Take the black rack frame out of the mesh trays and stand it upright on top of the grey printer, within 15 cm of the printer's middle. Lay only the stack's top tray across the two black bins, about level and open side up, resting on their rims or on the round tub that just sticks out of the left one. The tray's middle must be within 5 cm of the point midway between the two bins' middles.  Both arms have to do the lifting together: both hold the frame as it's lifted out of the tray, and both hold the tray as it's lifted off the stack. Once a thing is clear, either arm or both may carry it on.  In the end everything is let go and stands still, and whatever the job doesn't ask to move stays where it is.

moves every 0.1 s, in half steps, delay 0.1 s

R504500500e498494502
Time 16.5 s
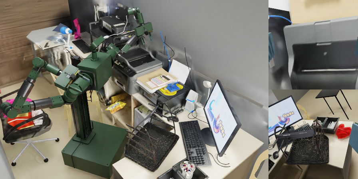C534 R429691545589535470459533415086e322717518 L530708749528595488414520453086e522693818

R516502500503502506500e494478513
R534502496505504509500e491450525
R551504492508504513500e490430535
R567510488508506517500e495408545
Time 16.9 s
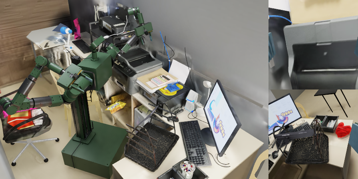C534 R435691544587539470456533416086e322709521 L530708749528595488414520453086e522693818

R581518484506508519500e508388551
R594528478505508522500e527372555
R603540471505508524500e550362558
R609552468503508526500e574358559
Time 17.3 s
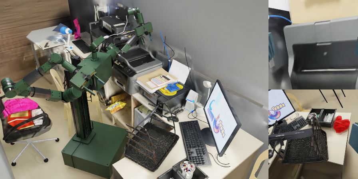C534 R454694540579552468448530420086e326686532 L530708749528595488414520453086e522693818

R613564468499506526500e598358560
R611578468497504525500e620370558
R605590469495504525500e638386553
R599596474493500525500e649404550
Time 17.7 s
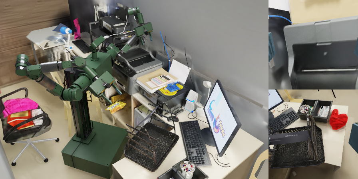C534 R478708533568565464440519422086e347658544 L530708749528595488414520453086e522693818

R588600479493498523500e651424546
R577596484492496519500e642446543
R564590492494494517500e629464536
R548576496496494515500e608478529
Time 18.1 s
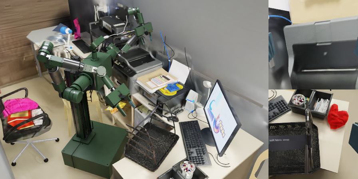C534 R497728529558572462441506420086e377643552 L530708749528595488414520453086e522693818

R532558498495496511500e579488522
R518534502497498506500e546494514
R506514501e517498506
hold
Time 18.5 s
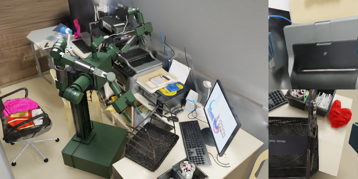C534 R503739528554575462443499418086e392640556 L530708749528595488414520453086e522692818

hold
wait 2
L503498490e503496494
L511494462498496502500e511484474
L523492425494490503500e520470449
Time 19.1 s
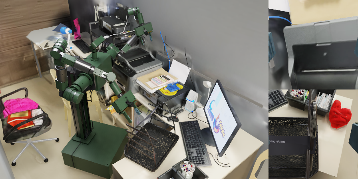C534 R503739528554575462443499418086e393640556 L531707746528595488414519453086e522691816

L533492389492486503500e529460424
L541498356493484505500e534454397
L545508325492480503500e535452373
L544520301492478501500e534456351
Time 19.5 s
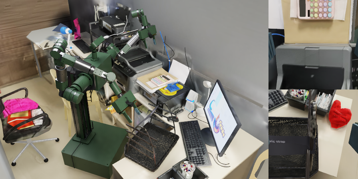C534 R503739528554575462443499418086e393640556 L538706720527595485420514442086e528683797

L540536283490478499500e528466333
L532556270490478497500e518480320
L522574268489480495500e507494312
L510586269489482491500e493508311
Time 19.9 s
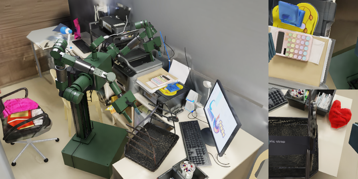C534 R503739528554575461443499418086e393640556 L547715672531593482432508427086e533677762

L494596277489486489500e479522315
L476600289487490490500e468534327
L464598309487494490500e458540344
L455592330487498490500e453544363
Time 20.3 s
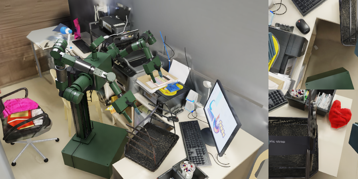C534 R503739528554575461443499418086e393640556 L545735625540588476441505419086e528681724

L448582355487500490500e451544385
L449568385489502491500e455538411
L460550420491502495500e464530438
L474528455e480518466
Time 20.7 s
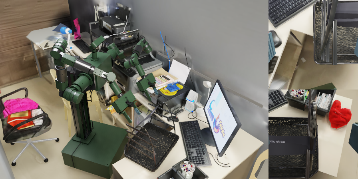C534 R503739528554575461443499418086e393640556 L536751596546583468442501418086e519689702

L490510483e492506487
L498502498
hold
hold
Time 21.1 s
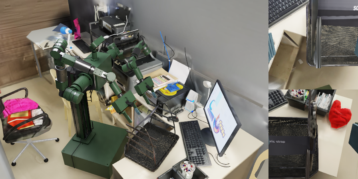C534 R503739528554575461443499418086e393640556 L533753592546582467442500419086e517691698

hold
R507504493500500500488 L505510495500500500488
R514510484500500500488 L509518491500500500488
R514512484 L509518493
R514514484500502500486 L509518493500500500487
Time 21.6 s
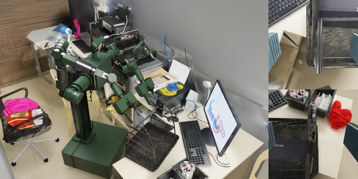C534 R505740527554575462443499418074e395640556 L535755592546582467442500418074e517693697

R516516484500502500486 L511522491500500500486
R514516486 L511520491
R513516488500500500485 L511518493500500500485
R513516490500500500485 L511518493500500500485
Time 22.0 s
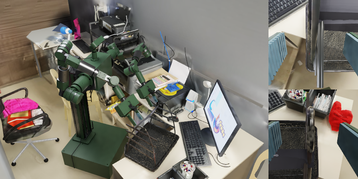C534 R509743523554575461442499418054e400641554 L537759590546582467442500418055e517696696

R511516493 L509518495
R509514493 L507516495
R505508495 L503510496
R505508495 L504508498
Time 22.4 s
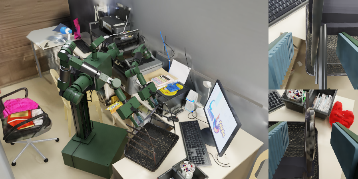C534 R511746522554575461442499418045e404642554 L539763588546582467442500418046e518698694

R507510495 L505510495
R507510495 L505512495
R505510495 L506510497
R505510495 L506508497
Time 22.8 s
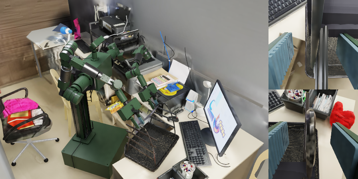C534 R512748521554575461442499418045e407642554 L540765588546582467442500418046e518700694

R505508495 L503508496
R506506497 L503508496
R504506498 L504506498
R504506498 L504506498
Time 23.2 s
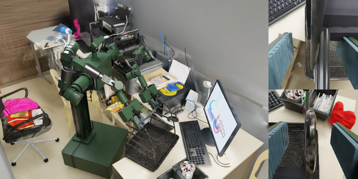C534 R513749520554575461442499418045e409643554 L541766587546582467442500418046e518701693

R504506498 L502506498
R502504498 L502504500
R502504498500500500485 L502504500500500500484e506514499
R502504498500500500485 L502504498500500500484e506514499
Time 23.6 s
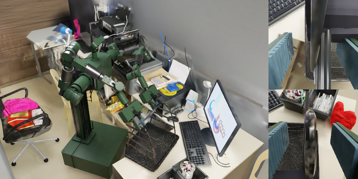C534 R514750519554575461442499418039e410643554 L542767586546582467442500418040e518702693

R502504498 L502506498
R504504498 L502504500
R504504498 L502504500
L504504498
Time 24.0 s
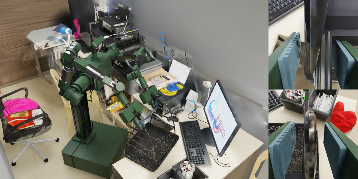C534 R515751519554575461442499418030e411643553 L542768586546582467442500418030e519704693

R502502500 L504504498
R502504498 L502504500
R504504498 L502504500
hold
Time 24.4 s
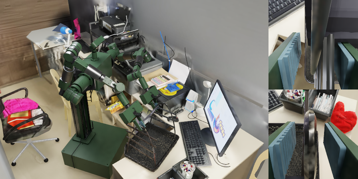C534 R515752519554575461442499418030e412643553 L543769586546582467442500418030e519704692

R500502500500502500470 L500502498500500500470
R502502498500500500470 L502502498500500500470
R502502498500500500486 L502502500500500500487
R500502500500500500493 L500502500500500500491
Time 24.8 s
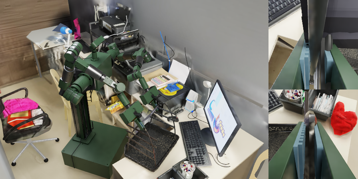C534 R516752518554574461442500419008e413643554 L543769586546582467442500419010e519704692

R500500500500500500492 L500500500500500500491
R500500500500500500492 L500500500500500500491
R498492500 L500492500
R498482500 L500482500
R500476500 L500474500
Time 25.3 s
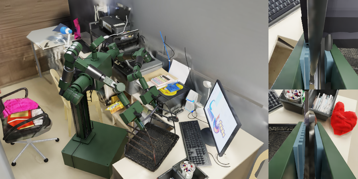C534 R515751518554575461442499419008e412643553 L543769585546582467441500419010e519704692

R502472500 L502472500
R500470500 L502472500
R500476500 L500476500
R500476500 L500476500
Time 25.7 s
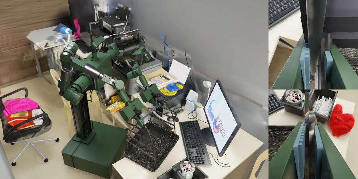C534 R515746518554575461442499418008e408643551 L543764585546583467441500419010e518702692

R500474500 L500472500
R500472498 L500472500
R500474500 L500476500
R500474500 L500474500
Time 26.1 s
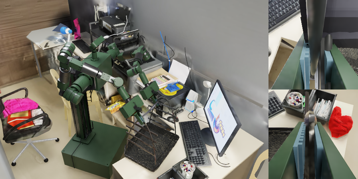C534 R515740518554575461442499418008e404643549 L542758585546583467441500419010e516700692

R500474500 L502472500
R502472500 L500472500
R500474500 L500474500
R500474500 L500474500
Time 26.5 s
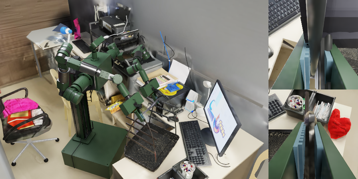C534 R515735518554575461442499419008e401643548 L543752586546583467441500419010e515698692

R500472500 L500472500
R500472500 L500472500
R500478498 L500476500
R500490500 L502488500
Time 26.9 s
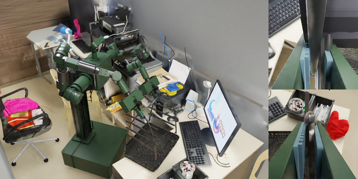C534 R515729518554575461442499418008e399643548 L543747586546583467441500419010e514696692

hold
hold
hold
R500498498500500500536
R500496498500500500536
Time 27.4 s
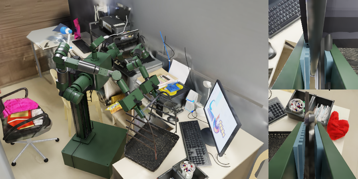C534 R515728518554575461442500419013e398643548 L543746586546583467441501419010e513695692

R500496500500500500525
R500496500500500500505
R504486498
R505478495
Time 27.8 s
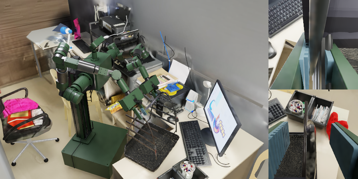C534 R516727518554574461442499419043e398644548 L542746586546583467441501419010e513695692

R506480497
R509480495
R513478490
R513480490
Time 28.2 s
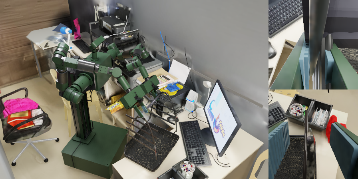C534 R517721516554574460442499419043e398644547 L542746586546583467441501419010e513695692

R513480492
R511482493
R511482493
R513480490
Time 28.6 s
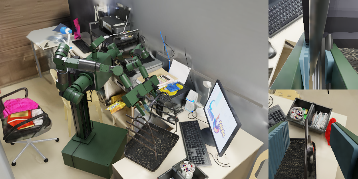C534 R520717515554574460442499419043e399645545 L542746586546583467441501419010e513695692

R515480490
R515482490
R511484491
R505492495
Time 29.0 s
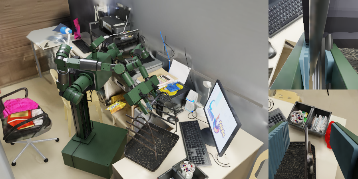C534 R523712512554574460442499419043e401645545 L542746586546583467441501419010e513695692

hold
hold
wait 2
L500492504e500492504
L502474516501504496491e500472518
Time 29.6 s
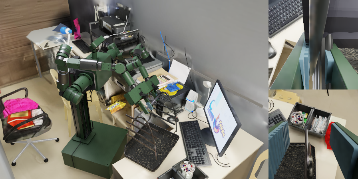C534 R524712512554574460442499419043e401645544 L542746586546583467441501419010e513694693

L504450532503508492490e498444536
L504428552505510489491e493418555
L503410572507512489490e483398573
L501400593509512489490e469384591
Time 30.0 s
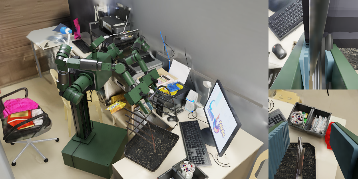C534 R524712512554574460442499419043e401645544 L542735595548581467436507424010e511681702

L494396612509508489490e453378607
L484396633509508489491e435376625
L474402646507506491490e419384639
L461410656505504495490e402398649
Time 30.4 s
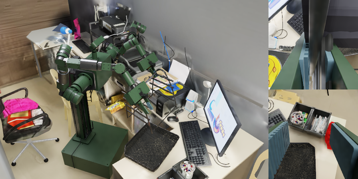C534 R524712512554574460442499419043e401645544 L540715621551580469431517430010e500656726

L448426662e390418653
L437444657498500502491e384440655
L430458648495502505491e384462651
L424476634493502507490e389482641
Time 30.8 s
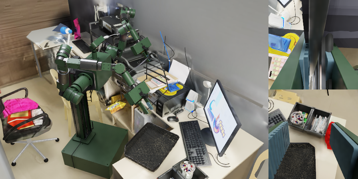C534 R524712512554574460442499419043e401645544 L528702655550581470430518431010e478640758

L424486616491502507490e399500625
L431496593491502507490e415512609
L440504572491502507490e432516585
L456506550493502505490e450516565
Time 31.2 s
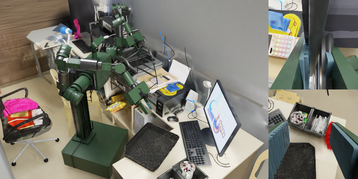C534 R524712512554574460442499419043e401645544 L512701678544582464428510432010e458639782

L475504527e472510536
L491500509e490504515
hold
hold
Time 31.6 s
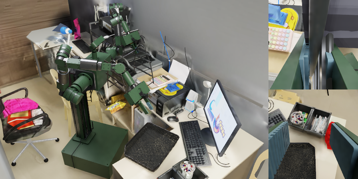C534 R524712512554574460442499419043e401645544 L507702683543582462427507432010e452641790

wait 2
L504498514500496500490e491502507
L514494551503482496490e464506515
L522484600509462491490e430512521
L522472646511446489490e399522527
L509464682506434487490e375538534
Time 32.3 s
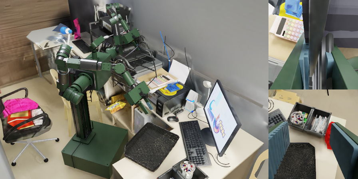C534 R524712512554574460442499419043e401645544 L511700699553582476443513419010e441644793

L485460707502426486490e366554539
L459462719498422486490e364568537
L432474716493420489491e367582535
L410490699487424490490e379590531
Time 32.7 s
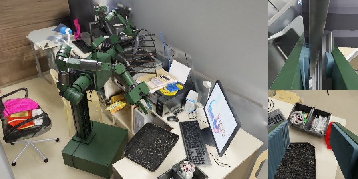C534 R524712512554574460442499419043e401645544 L506693744563577512499516401010e414656801

L402504669485432492491e395592527
L408516634485444496491e418582520
L425520596488460498490e441566515
L454514554492478497491e465542510
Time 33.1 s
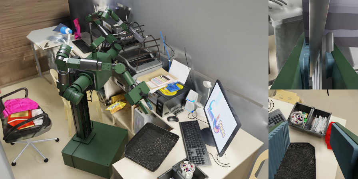C534 R524712512554574460442499419043e401645544 L487694778555577533545506411010e394672806

L484504518496492499491e488516503
hold
hold
hold
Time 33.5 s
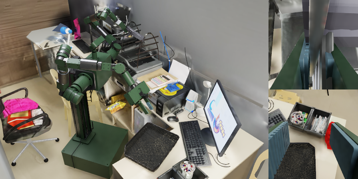C534 R524712512554574460442499419043e401645544 L483695782554577534551503414010e390677808

hold
L497508508500494500491
L496516517498488502491
L496512515498492502491
L496514515498492502491e508504515
L496518517498490502491e510502517
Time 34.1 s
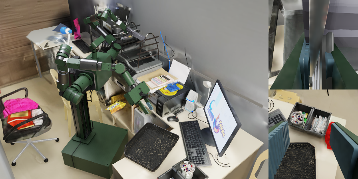C534 R524712512554574460442499419043e401645544 L482698785550578537556503417010e390677807

L498512512498494500491
L498510512498494500491
L498514514498492502491
L498514512500492502491
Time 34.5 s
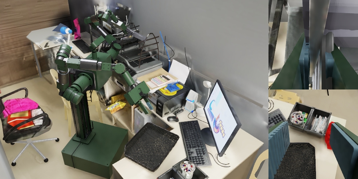C534 R524712512554574460442499419043e401645544 L481701788547579539561503421010e391678809

L497508506e512500515
L497506508498496500491e515502520
L499510510498494502491
L499510508500494502491
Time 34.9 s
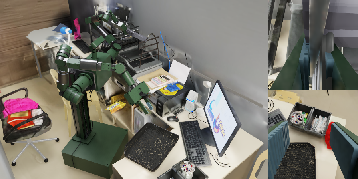C534 R524712512554574460442499419043e401645544 L481703790545580540565503424010e392678811

L497508508500496500491
L497506508498496500491e510504515
L499508504e514502518
L500510500
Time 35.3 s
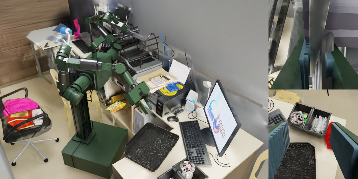C534 R524712512554574460442499419043e401645544 L480705792543580542567502426010e393679813

L500508500
L500506500
L502506500
L500506500e516500518
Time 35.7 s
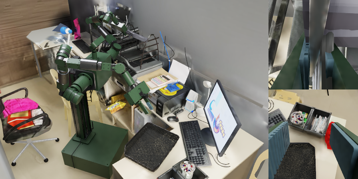C534 R524712512554574460442499419043e401645544 L480706792542580542568502426010e394679814

L500504500e519500520
L500504500
L500504500
L500504500
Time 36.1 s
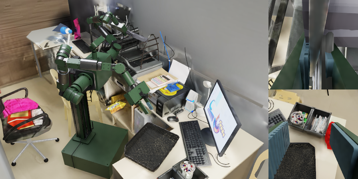C534 R524712512554574460442499419043e401645544 L480707792543580541568502427010e396680817

L500506500e514500516
L500506500e518500518
L500504500
L500504500
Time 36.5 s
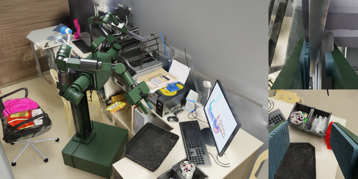C534 R524712512554574460442499419043e401645544 L480708792543580541568501427010e398680819

L500506500
L500506500e516502514
L498506500e520500518
L500504500
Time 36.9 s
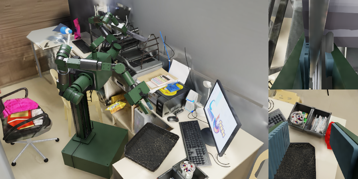C534 R524712512554574460442499419043e401645544 L481708792544579542568501426010e399680820

hold
hold
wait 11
L498502500500500500537
L498502500500500500536
